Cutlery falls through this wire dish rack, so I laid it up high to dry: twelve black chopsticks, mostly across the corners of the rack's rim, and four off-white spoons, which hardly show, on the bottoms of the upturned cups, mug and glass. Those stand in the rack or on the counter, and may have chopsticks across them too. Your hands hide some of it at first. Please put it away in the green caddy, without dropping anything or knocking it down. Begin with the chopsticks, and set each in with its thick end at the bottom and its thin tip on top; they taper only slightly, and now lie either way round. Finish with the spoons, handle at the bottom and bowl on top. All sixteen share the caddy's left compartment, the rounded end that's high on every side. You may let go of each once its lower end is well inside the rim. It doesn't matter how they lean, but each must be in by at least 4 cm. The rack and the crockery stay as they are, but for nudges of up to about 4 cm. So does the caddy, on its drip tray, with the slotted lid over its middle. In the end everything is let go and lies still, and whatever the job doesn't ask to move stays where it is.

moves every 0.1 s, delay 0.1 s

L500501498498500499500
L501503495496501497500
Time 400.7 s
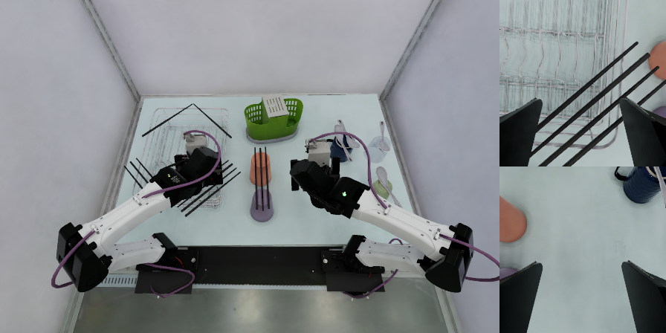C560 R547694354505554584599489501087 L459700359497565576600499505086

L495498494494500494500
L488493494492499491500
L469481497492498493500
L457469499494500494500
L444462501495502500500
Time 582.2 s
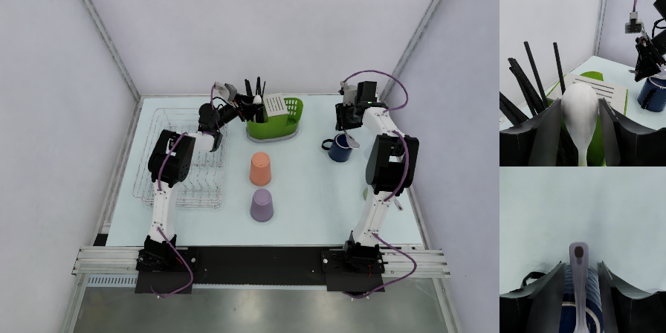C560 R588720423486579560598501522033 L506687429582473550550491414038

R500498502 L499502502
R500498502 L500501501
R500498501 L500500501
R500498501
R500498501
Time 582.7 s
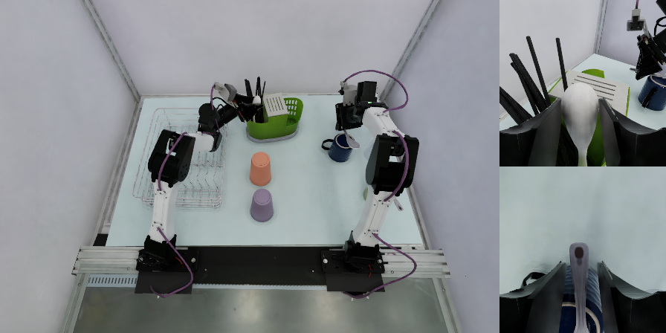C560 R588720423486579560597501522033 L505688429582474551550490414038

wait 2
R500498501500500500468 L500499500501500500519
R500498501500500500468 L500499500501500500519
R500499501500500500480 L501499500501500500518
R500499501500500500486
R500498501500500500486
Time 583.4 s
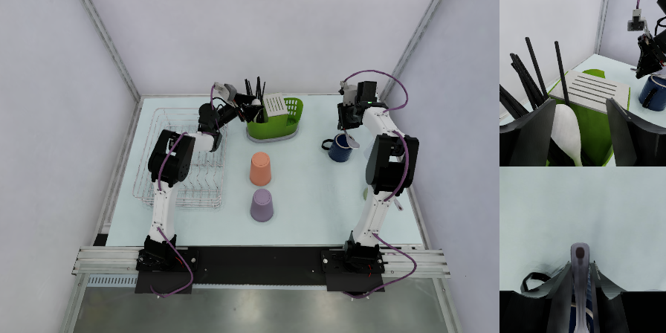C560 R588720423486579560597501522016 L505688429582474551551490414055

R500498501500500500486
R500499500 L500498500
R500497499 L499497499
R500496498500500499490 L497497498
R497482496502503503490 L489495491504499504500
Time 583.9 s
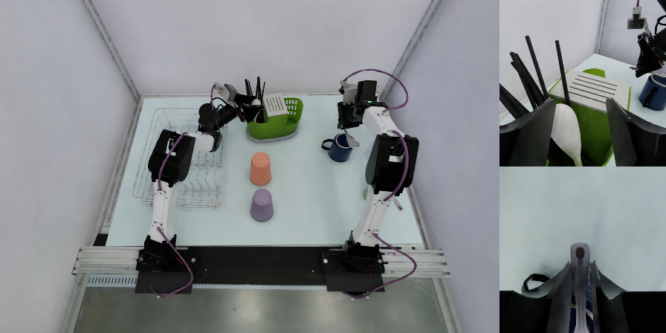C560 R588719424485578561597501523016 L505689429582474551551490414055

R494468494504506507490 L481493485507498508500
R484443500506514519490 L486480475519499516500
R475419506509521530490 L496454467533501521500
R465404516508527543490 L522439461546506524506
R457403520506529552490 L541441457553510527506
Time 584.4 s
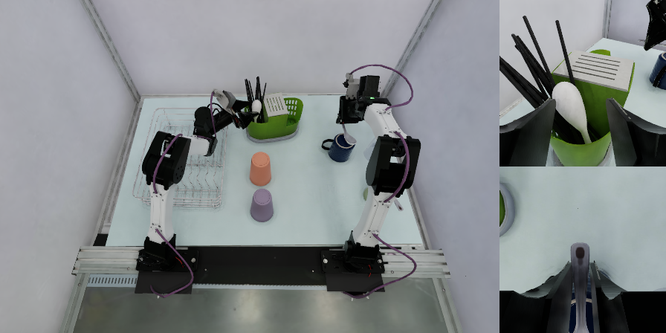C560 R584710426482573565598515511016 L500690425583481552554507416056

R453422516497527559490 L561460456552512526505
R451445508488524562490 L573477458548513525500
R452469503479521561490 L569479465542512519500
R453488503472519558490 L561476471537510513500
R450504502468516549490 L547482482527507508500
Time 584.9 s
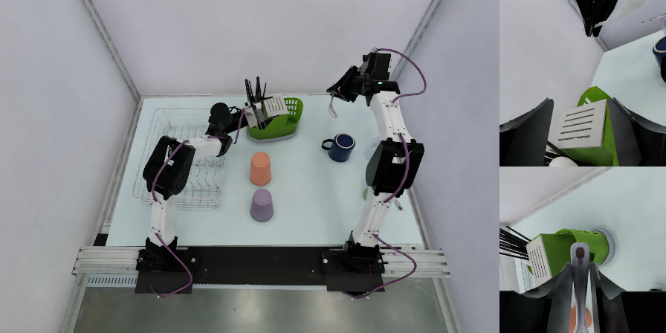C560 R570683435463555575570570484016 L522677411594481529534564432060

R447510500468514541490 L539492490517506505500
R450510497474511530490 L528499496509505504500
R455507495479509521490 L520499497505504502500
R470503496486507514490 L513497495503504502500
R483504497489506509490 L510494494502504501500
